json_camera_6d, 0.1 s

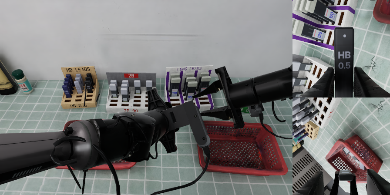R 141 17 498, -74 24 62, 33 94 2, 40. L 60 46 506, 34 -6 94, 32 95 -5, 17. Camera 553, -2 -68 -73
{"right": {"position": [0.141, 0.017, 0.498], "rotation": [0.581, -0.222, 0.783, 0.329, 0.944, 0.024], "gripper": 0.040}, "left": {"position": [0.060, 0.046, 0.506], "rotation": [0.884, -0.316, -0.344, 0.317, 0.947, -0.054], "gripper": 0.017}}

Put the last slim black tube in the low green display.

{"right": {"position": [0.122, 0.025, 0.509], "rotation": [0.581, -0.217, 0.785, 0.334, 0.943, 0.013], "gripper": 0.040}, "left": {"position": [0.060, 0.046, 0.506], "rotation": [0.885, -0.315, -0.342, 0.317, 0.947, -0.054], "gripper": 0.000}}
